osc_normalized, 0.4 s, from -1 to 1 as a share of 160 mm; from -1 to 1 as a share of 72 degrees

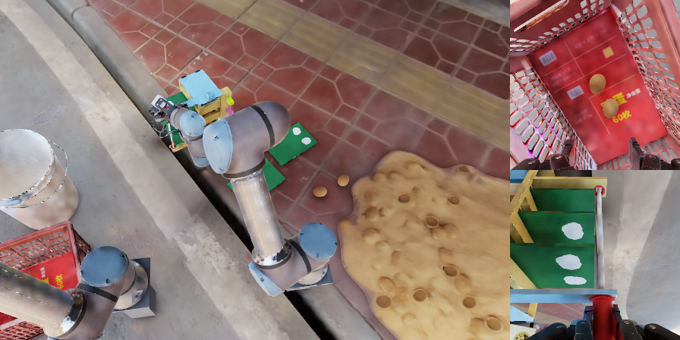R 625 143 454, 73 37 -57, -45 90 0, 22. L 78 761 303, -6 -26 -96, 98 -21 0, 60. Camera -335 -2 1546, 51 -13 -85, -14 -99 6

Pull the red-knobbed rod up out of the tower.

[0.002, 0.000, 0.223, 0.001, -0.002, 0.000, 1.00, 0.000, 0.000, 0.000, 0.000, 0.000, 0.000, -0.38]
